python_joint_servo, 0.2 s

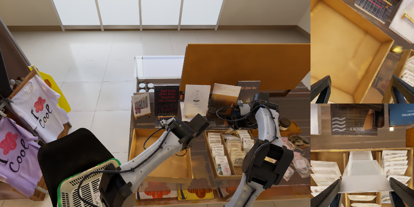R joints -27 118 110 -65 -8 -24, 426 -417 155, 32 0 -95, -2 -100 0, 60. L joints -52 110 110 -73 -22 -78, 311 -65 221, 47 0 -88, 44 -87 23, 81. Camera -51 53 876, 67 -4 -74, -4 -100 2
right.servo_j([-0.467, 2.061, 1.925, -1.138, -0.144, -0.427])
right.gripper.move(0.060)
left.servo_j([-0.901, 1.915, 1.928, -1.268, -0.379, -1.360])
left.gripper.move(0.081)

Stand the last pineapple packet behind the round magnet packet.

right.servo_j([-0.467, 2.067, 1.908, -1.115, -0.146, -0.421])
right.gripper.move(0.054)
left.servo_j([-0.901, 1.915, 1.928, -1.268, -0.379, -1.364])
left.gripper.move(0.082)
